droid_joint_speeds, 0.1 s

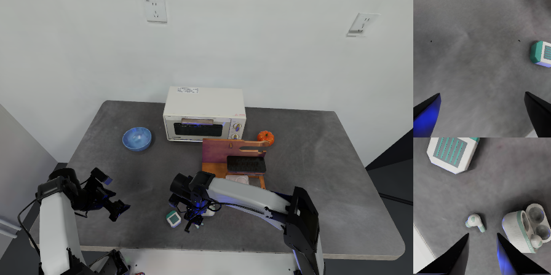R joints 64 118 97 -66 0 -2, 179 60 72, 0 5 -100, 92 -40 -2, 24. L joints 34 64 51 -72 33 65, 199 325 136, 36 -40 -84, -57 -81 14, 77. Camera -70 46 812, 64 -1 -77, 2 -100 3

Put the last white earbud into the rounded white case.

[0.04, 0.03, -0.02, 0.03, 0.01, -0.16, 0.73, 0.00, 0.00, 0.00, 0.00, 0.00, 0.00, 0.11]
